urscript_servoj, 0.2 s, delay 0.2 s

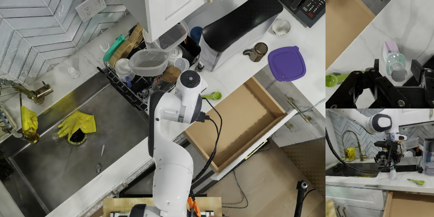R joints 5 3 -15 -115 2 118 -4, 554 -91 343, -3 0 -100, 13 99 -1, 59. Camera 256 -7 1642, 21 0 -98, 0 -100 0
servoj([0.0838, 0.0586, -0.2565, -2.0140, 0.0390, 2.0628, -0.0639])
rq_move(82)

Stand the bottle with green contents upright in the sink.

servoj([0.0852, 0.0596, -0.2572, -2.0699, 0.0462, 2.1458, -0.0569])
